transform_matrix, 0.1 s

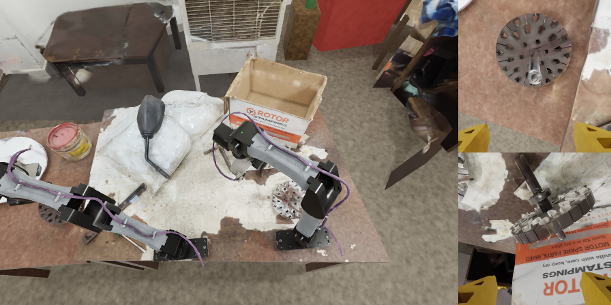R 271 -76 213, 36 -37 -86, 73 68 1, 56. L 185 687 199, 20 27 -94, 20 -95 -23, 56. Camera -146 46 976, 49 -3 -87, -8 -100 -2
right matrix: -0.582 0.730 0.357 0.271 0.627 0.683 -0.374 -0.076 -0.517 0.006 -0.856 0.213; gripper: 0.056
left matrix: 0.960 0.200 0.196 0.185 0.143 -0.952 0.271 0.687 0.241 -0.232 -0.942 0.199; gripper: 0.056

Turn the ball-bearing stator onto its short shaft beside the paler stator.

right matrix: -0.716 0.642 0.273 0.263 0.489 0.741 -0.460 -0.070 -0.498 -0.196 -0.845 0.167
left matrix: 0.960 0.200 0.197 0.185 0.142 -0.951 0.273 0.687 0.242 -0.234 -0.942 0.199
